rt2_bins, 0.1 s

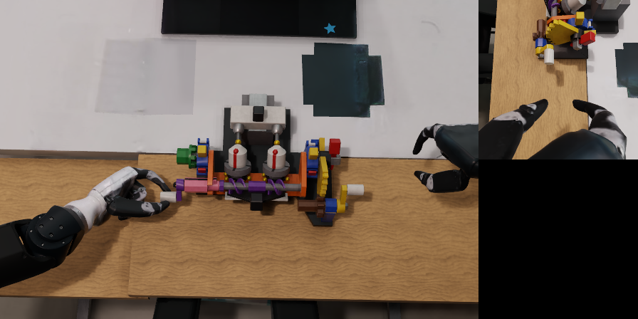R 484 -242 179, -4 49 -87, 100 7 0, 29, tips 10 92 162, 11 144 178, -5 100 117, -19 108 113, -38 117 111. L 430 141 63, -2 -97 -25, 94 7 -34, 16, tips 11 106 157, 12 149 160, 26 112 111, 34 109 111, 57 108 108. Camera 119 -9 1117, 35 3 -94, 10 -100 0

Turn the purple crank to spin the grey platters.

0 128 128 127 128 129 129 119 128 128 128 128 128 128 128 128 128 128 128 128 128 128 128 128 128 128 128 128 128 255 128 128 128 128 128 128 128 128 128 128 128 128 128 128 128
